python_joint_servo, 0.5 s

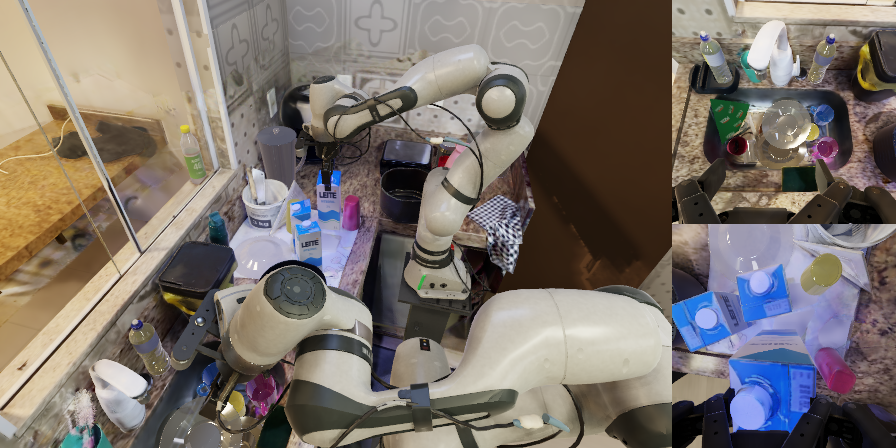R joints 4 -29 -17 -146 -9 116 -16, 368 -401 275, -4 1 -100, 15 -99 -1, 66. L joints 7 -63 5 -163 -2 127 11, 350 360 377, 47 -2 -88, 0 -100 2, 89. Camera 72 623 1031, 19 -72 -66, -97 -26 0
right.servo_j([0.062, -0.501, -0.299, -2.553, -0.157, 2.025, -0.282])
right.gripper.move(0.066)
left.servo_j([0.128, -1.100, 0.081, -2.845, -0.042, 2.224, 0.191])
left.gripper.move(0.089)

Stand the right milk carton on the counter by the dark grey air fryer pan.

right.servo_j([0.014, -0.487, -0.381, -2.395, -0.189, 1.929, -0.400])
right.gripper.move(0.026)
